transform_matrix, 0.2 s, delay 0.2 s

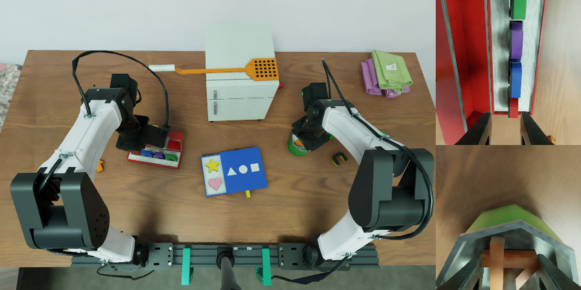R 357 -266 53, 9 -16 -98, -85 -52 1, 37. L 320 255 112, 0 0 -100, -99 16 0, 22. Camera 67 33 794, 34 -1 -94, 0 -100 1
right matrix: 0.513 -0.854 0.086 0.357 -0.839 -0.520 -0.163 -0.266 0.184 0.012 -0.983 0.053; gripper: 0.037
left matrix: -0.157 -0.988 -0.003 0.320 -0.988 0.157 -0.004 0.255 0.005 0.002 -1.000 0.112; gripper: 0.022

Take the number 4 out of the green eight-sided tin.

right matrix: 0.504 -0.857 0.106 0.363 -0.841 -0.515 -0.166 -0.267 0.197 -0.006 -0.980 0.111; gripper: 0.031
left matrix: -0.157 -0.988 -0.004 0.320 -0.988 0.157 -0.005 0.255 0.005 0.004 -1.000 0.112
